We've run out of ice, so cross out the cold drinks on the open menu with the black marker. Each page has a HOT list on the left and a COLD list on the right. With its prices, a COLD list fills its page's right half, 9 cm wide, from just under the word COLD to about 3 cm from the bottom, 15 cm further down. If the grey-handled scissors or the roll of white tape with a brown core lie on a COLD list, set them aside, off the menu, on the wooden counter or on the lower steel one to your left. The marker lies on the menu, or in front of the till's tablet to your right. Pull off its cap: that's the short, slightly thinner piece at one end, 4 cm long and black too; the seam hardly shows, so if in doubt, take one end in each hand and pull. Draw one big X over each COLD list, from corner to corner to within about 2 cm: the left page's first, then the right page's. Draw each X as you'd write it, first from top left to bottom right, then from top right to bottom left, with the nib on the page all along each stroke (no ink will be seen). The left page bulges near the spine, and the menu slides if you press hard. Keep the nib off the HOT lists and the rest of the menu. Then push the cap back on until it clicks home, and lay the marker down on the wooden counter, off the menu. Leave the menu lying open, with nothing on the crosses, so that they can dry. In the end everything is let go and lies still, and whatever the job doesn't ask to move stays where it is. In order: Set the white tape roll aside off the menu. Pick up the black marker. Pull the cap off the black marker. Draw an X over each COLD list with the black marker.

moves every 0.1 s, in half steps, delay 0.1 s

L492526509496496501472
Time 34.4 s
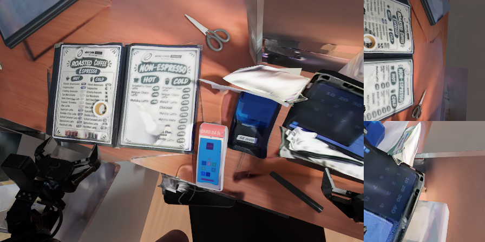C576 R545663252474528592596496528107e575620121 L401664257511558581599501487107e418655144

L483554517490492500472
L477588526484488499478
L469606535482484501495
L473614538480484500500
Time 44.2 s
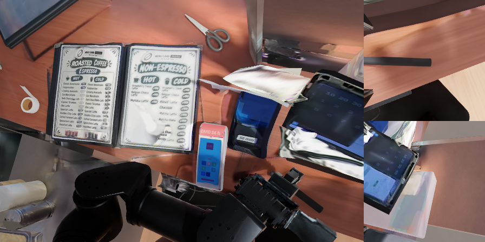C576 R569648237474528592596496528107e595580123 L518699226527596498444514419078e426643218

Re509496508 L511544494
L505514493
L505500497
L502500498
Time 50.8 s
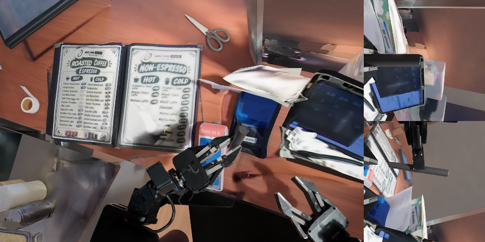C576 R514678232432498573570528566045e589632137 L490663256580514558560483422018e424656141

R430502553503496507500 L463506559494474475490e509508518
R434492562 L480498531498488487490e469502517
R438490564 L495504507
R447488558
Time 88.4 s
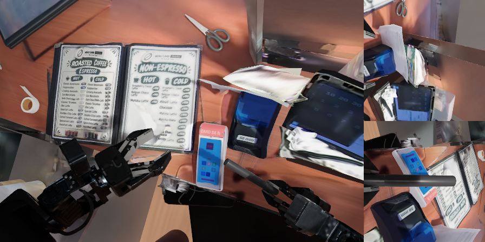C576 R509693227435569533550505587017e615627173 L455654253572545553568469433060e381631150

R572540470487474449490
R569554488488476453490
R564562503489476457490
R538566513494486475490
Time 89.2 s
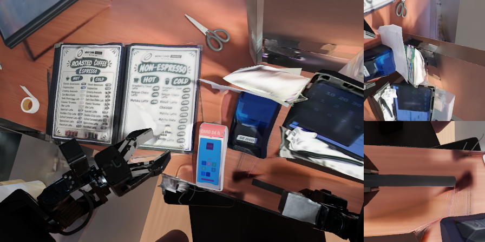C576 R528716220468594510530500595017e612632188 L454654253572545553568470433060e381631150

R500506502
hold
hold
R500500502502500500528
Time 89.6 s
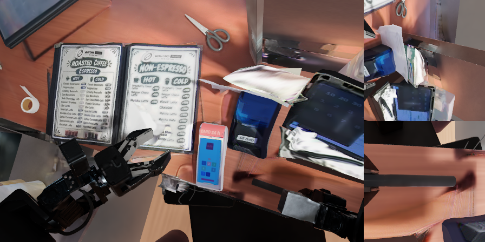C576 R529717220468594510530501595017e612633188 L454654253572545553568470433060e381631150

R500500502502500500528
R500500500500500500524
R500500500500500500508
hold
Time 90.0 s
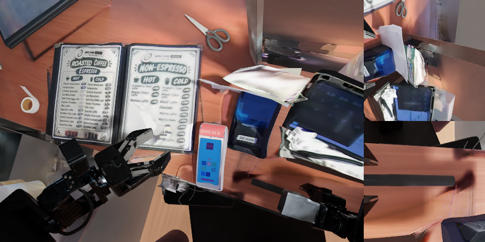C576 R528717220468594510530500595043e612633188 L454654253572545553568470433060e381631150

hold
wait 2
R506480499
R513460496
R518438499
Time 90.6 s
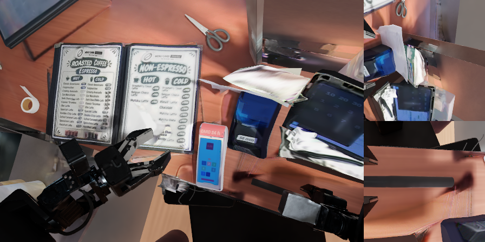C576 R529714219467594510530501595044e613631188 L454654253572545553568470433060e381631150

R519424497
R514432500
R510446502
R506472501
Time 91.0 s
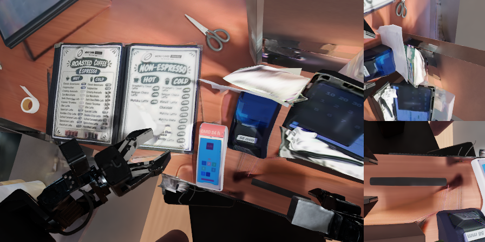C576 R532701219467594509530501595044e616626187 L454654253572545553568470433060e381631150

R504490503e505494507
Re503494509
R503500505
R499500504
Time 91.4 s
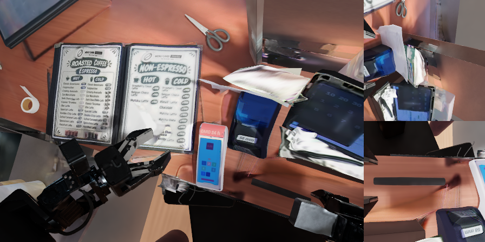C576 R532699219468594510530500595044e617625188 L454654253572545553568470433060e381631150

hold
hold
hold
hold
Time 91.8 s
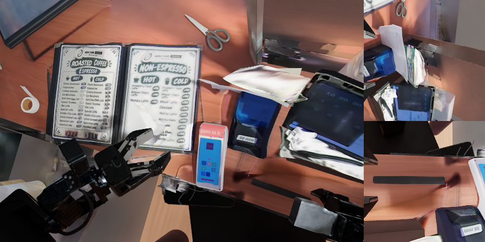C576 R532699219468594510530500595044e617625188 L454654253572545553568470433060e381631150

hold
hold
hold
hold
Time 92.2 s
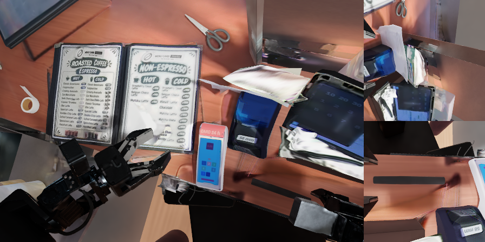C576 R532699219468594510530500595044e617625188 L454654253572545553568470433060e381631150

hold
hold
hold
hold
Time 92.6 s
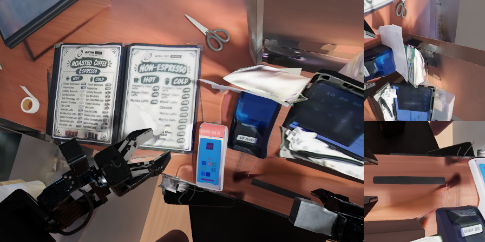C576 R532699219468594510530500595044e617625188 L454654253572545553568470433060e381631150

hold
hold
hold
hold
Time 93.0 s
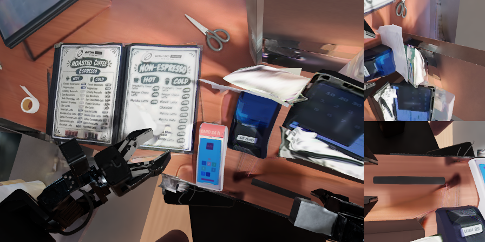C576 R532699219468594510530500595044e617625188 L454654253572545553568470433060e381631150

done
